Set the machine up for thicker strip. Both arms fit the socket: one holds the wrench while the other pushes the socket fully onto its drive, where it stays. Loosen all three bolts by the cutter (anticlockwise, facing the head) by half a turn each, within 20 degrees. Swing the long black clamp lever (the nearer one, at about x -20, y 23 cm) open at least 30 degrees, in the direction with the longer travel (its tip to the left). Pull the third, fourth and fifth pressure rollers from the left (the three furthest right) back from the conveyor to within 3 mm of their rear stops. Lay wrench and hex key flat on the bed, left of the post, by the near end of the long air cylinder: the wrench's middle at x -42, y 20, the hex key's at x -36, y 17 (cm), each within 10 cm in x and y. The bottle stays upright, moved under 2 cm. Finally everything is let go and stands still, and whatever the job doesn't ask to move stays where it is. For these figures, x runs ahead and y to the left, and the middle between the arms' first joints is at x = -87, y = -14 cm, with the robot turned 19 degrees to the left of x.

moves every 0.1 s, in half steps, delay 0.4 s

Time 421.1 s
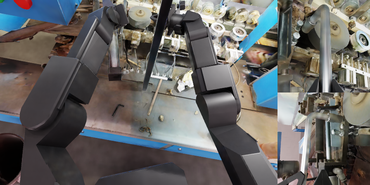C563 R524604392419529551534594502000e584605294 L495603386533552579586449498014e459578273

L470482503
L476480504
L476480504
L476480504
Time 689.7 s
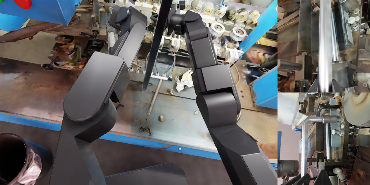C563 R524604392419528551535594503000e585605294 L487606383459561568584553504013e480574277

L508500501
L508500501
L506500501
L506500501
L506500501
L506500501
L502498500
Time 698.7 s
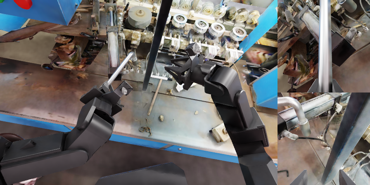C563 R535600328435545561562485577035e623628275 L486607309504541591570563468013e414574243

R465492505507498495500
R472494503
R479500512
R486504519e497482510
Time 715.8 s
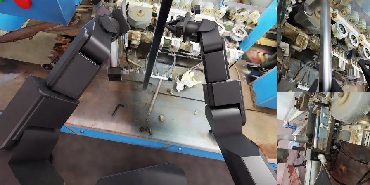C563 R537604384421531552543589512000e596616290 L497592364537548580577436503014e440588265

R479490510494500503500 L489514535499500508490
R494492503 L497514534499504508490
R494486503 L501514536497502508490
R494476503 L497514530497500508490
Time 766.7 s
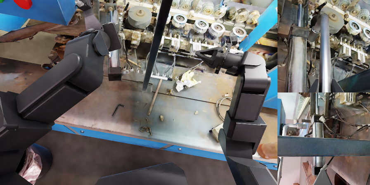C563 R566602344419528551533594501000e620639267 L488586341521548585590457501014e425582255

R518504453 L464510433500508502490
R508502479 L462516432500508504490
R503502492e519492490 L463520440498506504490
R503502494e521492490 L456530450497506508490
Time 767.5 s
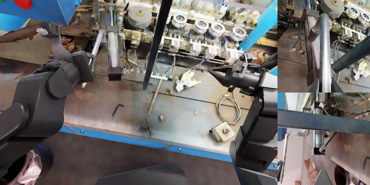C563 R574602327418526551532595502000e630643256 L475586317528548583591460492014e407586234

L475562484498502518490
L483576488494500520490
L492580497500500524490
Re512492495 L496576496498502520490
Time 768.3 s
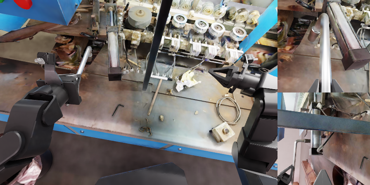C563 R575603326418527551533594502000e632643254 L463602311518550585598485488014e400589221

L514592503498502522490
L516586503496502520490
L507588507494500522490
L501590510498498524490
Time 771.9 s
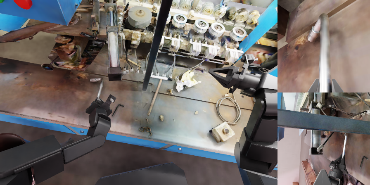C563 R575603326419528551534594502000e634642254 L466674325478546586575564484013e425615248

L500512500
L500514500
L500516498
L500518498
L500516498
L500518498
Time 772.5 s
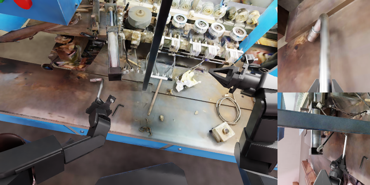C563 R575603326419528551534594502000e634642254 L466675325478546586575565485013e425615248

L500520496
L501524494
L501526494
L499528492
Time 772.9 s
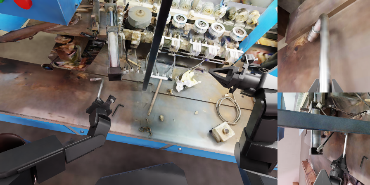C563 R575603326419528551534594502000e634642254 L466675326478544587574565485013e426616248

L499526492
L499524490
L501522490
L501522490
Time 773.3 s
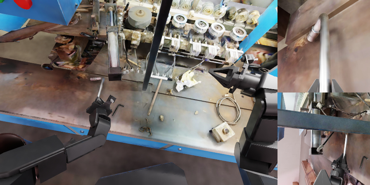C563 R575603326419528551534594502000e634642254 L466676326478543588575565487014e427617248

L501520490
L501518492
L503512494
L503508494
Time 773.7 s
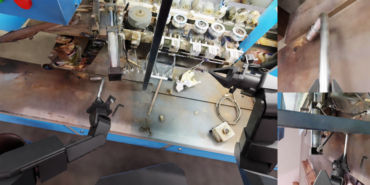C563 R575603326419528551534594502000e634642254 L466677326478543588575565487014e427618248

L500500500
L500500500
hold
hold
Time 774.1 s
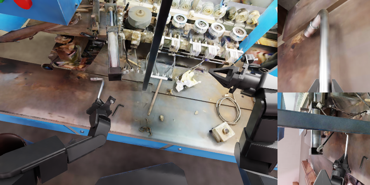C563 R575603326419528551534594502000e634642254 L466679326478545587575565486013e427618248

hold
L500502500
L500506500
L502512500
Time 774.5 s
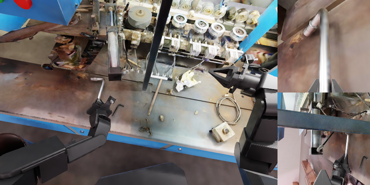C563 R575603326419528551534594502000e634642254 L466679326478545586575565485013e427619248

L502516498
L502518498
L502518496
L502520496
L505522494
L505522494
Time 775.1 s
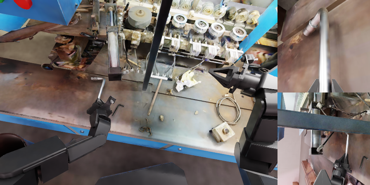C563 R575603326419528551534594502000e634642254 L466680326478544587575565486013e427619248

L507524495
L505518494
L507514495
L505510492
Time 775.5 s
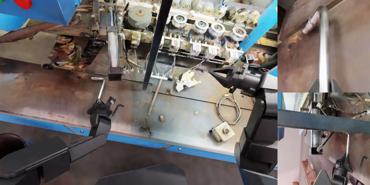C563 R575603326419528551534594502000e634642254 L466681326478544587575565487014e428620248

L507510495
L507510495
L507510495
L505508494
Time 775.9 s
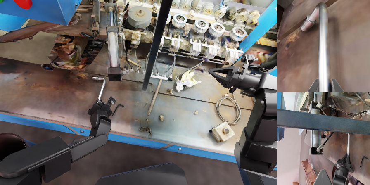C563 R575603326419528551534594502000e634642254 L466683326477544587575565487014e429621248

L505506494
L504504496
L502504498
L502502498
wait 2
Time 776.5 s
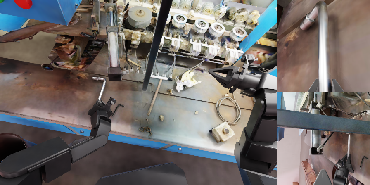C563 R575603326419528551534594502000e634642254 L466683326477544587575565486014e429622248

hold
hold
hold
hold
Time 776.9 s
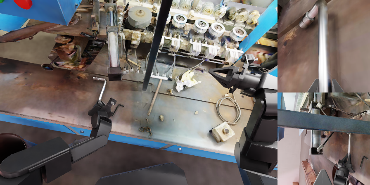C563 R575603326419528551534594502000e634642254 L466684326477545586575564486014e429622248

L500498502502500500514
L500498502502500500509
L500496502502498500508
L495488508
L495486510
L497490508
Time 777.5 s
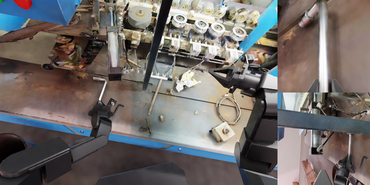C563 R575603326419528551534594502000e634642254 L467685325478546586575565485019e429622248

L498492504
L498494502
L500494500
L498494498
L501480486
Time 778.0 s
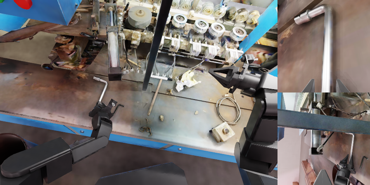C563 R575603326419528551534594502000e634642254 L467686325478546586575564485023e430623248

L506464472
L511444467
L501438462
L499426464
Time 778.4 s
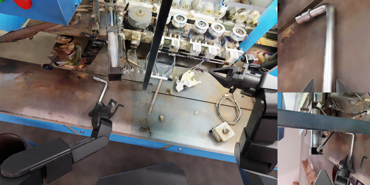C563 R575603326419528551534594502000e634642254 L467685324476546585575564486023e429622248

L505420462
L502446476
L499478488e483492486
L491500493e489504487
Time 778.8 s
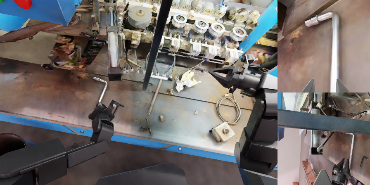C563 R575603326419528551534594502000e634642254 L469675319476546585575564486023e427618248

L487504493
L486500497
L486500497
L490498497
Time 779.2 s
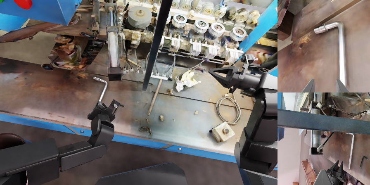C563 R575603326419528551534594502000e634642254 L471666316478545587575565486023e424612248

L496500498
hold
hold
hold
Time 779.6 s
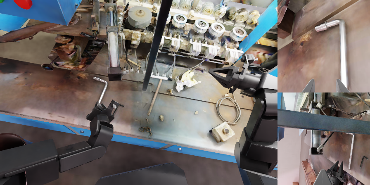C563 R575603326419528551534594502000e634642254 L470667315477545586575565486023e423612247

L515496491490512501506
L530492481478522500506
L534482477474524500507
L537468487478524500500
L542476484478524498505
L540480481478526498500
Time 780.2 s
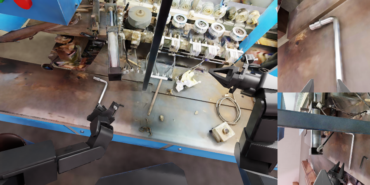C563 R575603326419528551534594502000e634642254 L472669313481551584574564477026e422611247

L536478483478524500500
L535476487478524500500
L541480488478524500505
L543482488478524500505e507476513
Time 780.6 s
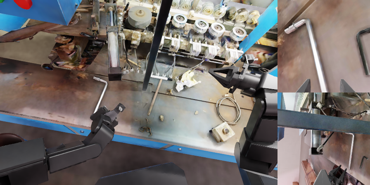C563 R575603326419528551534594502000e634642254 L480667308496567574568556452032e419603247

L551488487478524500500e515484517
L557492491478524498500
L565500492478526500500
L560502499480524502500
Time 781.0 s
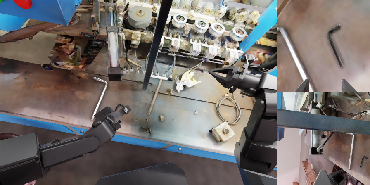C563 R575603326419528551534594502000e634642254 L487666303508580559557545431036e418597248

L564512498478522502500
L566516498478522502500
L564518498478522502500
L552516503484518503500e547510534
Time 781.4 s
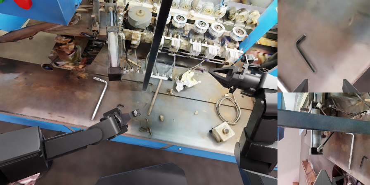C563 R575603326419528551534594502000e634642254 L498666297518590540543530415037e422594251

L539512508488512503500e540512526
L525506510492504499500
L524510504492504499500
L526510500492506499500
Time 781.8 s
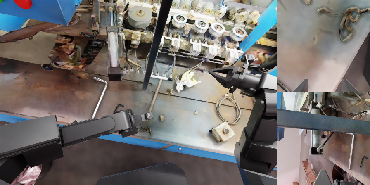C563 R575603326419528551534594502000e634642254 L510670292523595521527514405037e430594259

L530510503492506501500
L526510498492506501500
L520510502494506501500
L518510502494504501500
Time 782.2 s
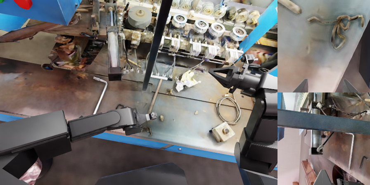C563 R575603326419528551534594502000e634642254 L514671292524596514521509403037e434595262

L520510502494504501500
L522510498494504501500
L516508501
L510506503
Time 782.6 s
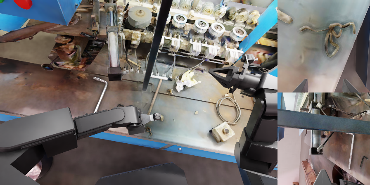C563 R575603326419528551534594502000e634642254 L518671292524597508517504402037e438595264

L506506503
L506506503
L506506503
L506506503
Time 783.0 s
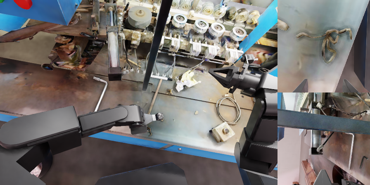C563 R575603326419528551534594502000e634642254 L520672291524597506515502401037e440596265

L504504500
L502504498
hold
hold
hold
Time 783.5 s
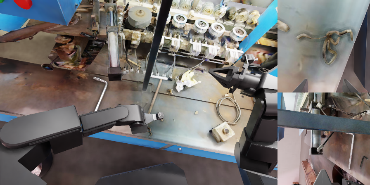C563 R575603326419528551534594502000e634642254 L521672292524597505515502401037e441596265

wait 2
L506516499500506500500
L510532497498514502500
L512540499499514506500
L509536507501510506500
L505524507502508504500
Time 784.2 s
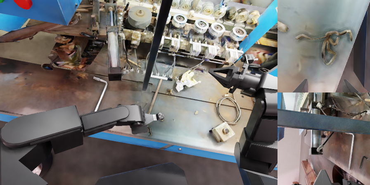C563 R575603326419528551534594502000e634642254 L521673291524597505514501401037e442596266

L501520506
L501516506
L504516504
L502510504
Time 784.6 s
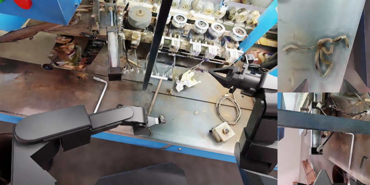C563 R575603326419528551534594502000e634642254 L524679290522597501505499400037e446598268

L502510502
L502512504
L504516502
L504510504
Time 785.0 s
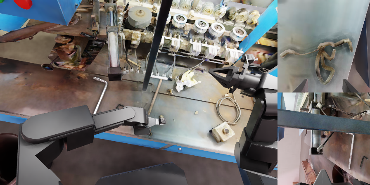C563 R575603326419528551534594502000e634642254 L525682291522598500505499400037e448600268

L500504504
L497500506
L497500506
L497500506
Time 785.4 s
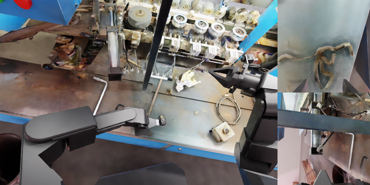C563 R575603326419528551534594502000e634642254 L525685290522598500504499400037e449601269

L497500506
hold
hold
hold
hold
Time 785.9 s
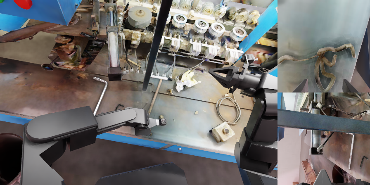C563 R575603326419528551534594502000e634642254 L525685291521598501504500400037e450602269

L500504500
L500510500
L500514500
L500518498
L502516498
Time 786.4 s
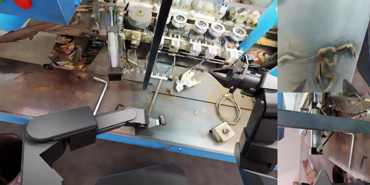C563 R575603326419528551534594502000e634642254 L525685291521598501504500400037e450602269

L502514496
L500512496
L500510496
L502510496
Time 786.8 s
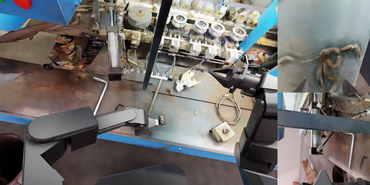C563 R575603326419528551534594502000e634642254 L525687292521598502505501400037e450603269

L502510496
L502510496
L502508496
L502508496
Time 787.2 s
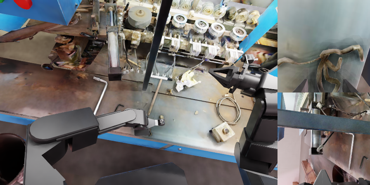C563 R575603326419528551534594502000e634642254 L525689292521598502505501400037e451604269

L502510496
L502508496
L500500500
hold
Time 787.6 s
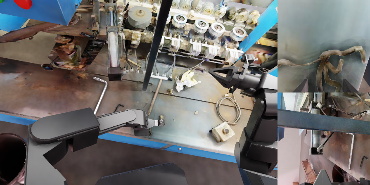C563 R575603326419528551534594502000e634642254 L525690292521598502505501400037e451604269

L500498500
L500496500
L500496500
L502496498500500500495
L502496496500500500495
L505496494500500500495
L505494494498500500495
L505494494498500500495
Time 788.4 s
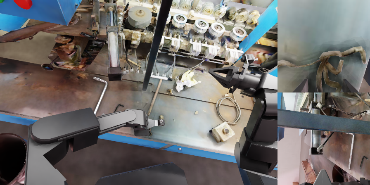C563 R575603326419528551534594502000e634642254 L525690292521598502504501400037e451605269

L504494496500502498495
L504496496500502498495
L505496494498500498495
L503496494498500500495
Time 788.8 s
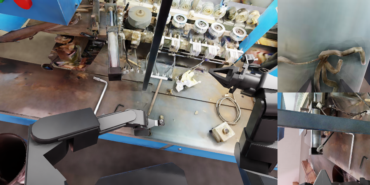C563 R575603326419528551534594502000e634642254 L525690292520598502505501400029e451605269

L502496496
L505496494
L504498496500500498508
L502498496
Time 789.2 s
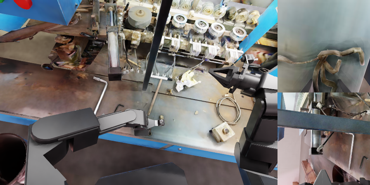C563 R575603326419528551534594502000e634642254 L525690292520598502505501400025e451605269

hold
hold
hold
hold
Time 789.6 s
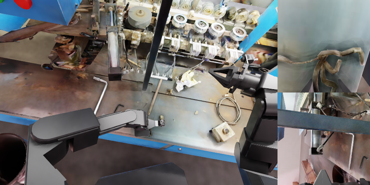C563 R575603326419528551534594502000e634642254 L525690291521598502504501400025e451605269

L498500504500488500500
L499500506500476500500
L500500500498472498500
L500502496496472498500
L498500496496472498500
L500498500498472498500
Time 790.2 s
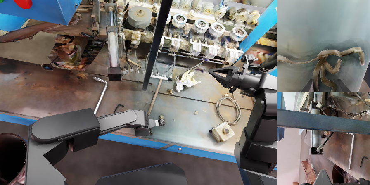C563 R575603326419528551534594502000e634642254 L525690292520598504510502401025e451605268

L500498500498472498500
L500502500498470498500
L500502500498470498500e491534485
L500502498498472498500e493534485
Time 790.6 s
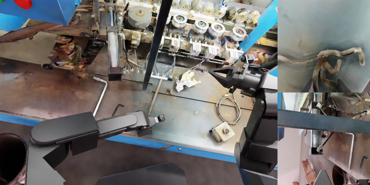C563 R575603326419528551534594502000e634642254 L526690293519598508530502405025e450608267

L502500500498472498500
L500498504500472500500
L504498504500472498500
L508500501500474498500
